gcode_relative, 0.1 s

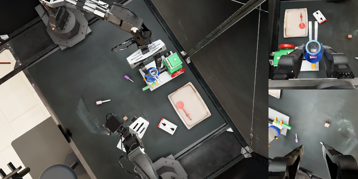R 24 -118 218, 10 30 -95, -92 -32 -20, 38. L 211 10 250, -4 -65 -76, -100 7 -1, 32. Camera 92 -31 1059, 2 3 -100, 84 -55 0

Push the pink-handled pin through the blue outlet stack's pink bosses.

T1 G91 G1 X-8.3 Y20.4 Z-9.4 A-2.9 B-1.6 C4.1 S38.1
T2 G91 G1 X0.0 Y0.0 Z0.0 A0.0 B0.0 C0.0 S0.0
